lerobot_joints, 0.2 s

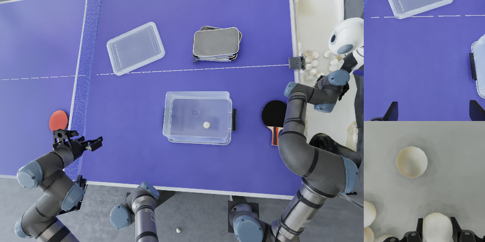R joints -110 -147 -65 -48 88 84, 729 -729 685, 15 -8 -99, -95 26 -16, 38. L joints -45 -54 -111 -85 71 42, 377 370 1157, 47 0 -88, -1 -100 0, 88. Camera 306 -200 1943, 18 21 -96, 4 -98 -20
{"right_j1.pos": -110.5, "right_j2.pos": -147.1, "right_j3.pos": -65.1, "right_j4.pos": -47.9, "right_j5.pos": 88.5, "right_j6.pos": 84.2, "right_grip.pos": 44, "left_j1.pos": -44.8, "left_j2.pos": -54.0, "left_j3.pos": -111.0, "left_j4.pos": -84.5, "left_j5.pos": 70.9, "left_j6.pos": 41.7, "left_grip.pos": 100}

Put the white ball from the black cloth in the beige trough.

{"right_j1.pos": -110.6, "right_j2.pos": -147.5, "right_j3.pos": -64.9, "right_j4.pos": -47.7, "right_j5.pos": 88.5, "right_j6.pos": 84.1, "right_grip.pos": 57, "left_j1.pos": -44.8, "left_j2.pos": -54.0, "left_j3.pos": -111.0, "left_j4.pos": -84.5, "left_j5.pos": 70.9, "left_j6.pos": 41.7, "left_grip.pos": 100}
